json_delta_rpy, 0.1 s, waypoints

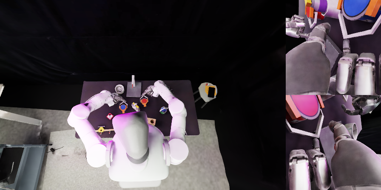R 511 -51 59, -51 73 -46, -47 22 86, 43, tips -45 -71 196, -42 -127 200, -24 -81 96, -2 -80 90, 17 -88 80. L 451 138 59, -38 -80 -46, 43 29 -86, 42, tips -46 71 188, -44 128 194, -24 86 93, -4 87 86, 15 92 76. Camera 41 -14 1267, 36 -2 -93, -3 -100 2

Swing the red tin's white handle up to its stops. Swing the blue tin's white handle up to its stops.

{"right": {"position": {"x": -17.7, "y": -3.7, "z": 17.6}, "rotation": {"roll": -0.2, "pitch": -0.1, "yaw": -0.2}, "grip": 0.48, "thumb": {"thumb_x": 0.0, "thumb_y": -0.1, "thumb_z": 0.0}, "index": {"index_x": 0.1, "index_y": 0.3, "index_z": -0.1}, "ring": {"ring_x": 0.0, "ring_y": -0.1, "ring_z": -0.1}, "little": {"little_x": 0.0, "little_y": -0.1, "little_z": -0.1}}, "left": {"position": {"x": -17.6, "y": 1.9, "z": 18.3}, "rotation": {"roll": 0.0, "pitch": 0.0, "yaw": 0.2}, "grip": 0.48, "index": {"index_x": 0.0, "index_y": -0.1, "index_z": 0.0}, "ring": {"ring_x": 0.1, "ring_y": -0.1, "ring_z": 0.1}}}
